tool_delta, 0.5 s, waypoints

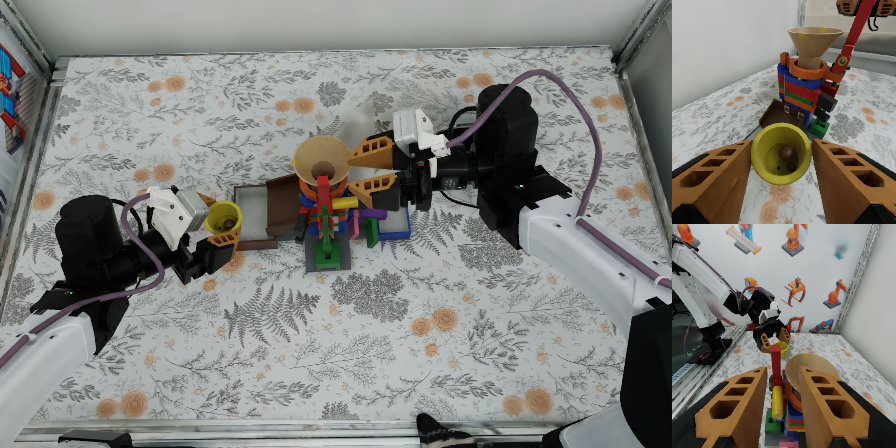R 21 582 336, -100 9 -2, -2 -4 100, 29. L -172 690 323, 72 35 60, 63 2 -78, 54. Camera 845, -1 91 42, 100 1 0

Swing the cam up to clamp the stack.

R497493496503499502501 L500500500500500500489
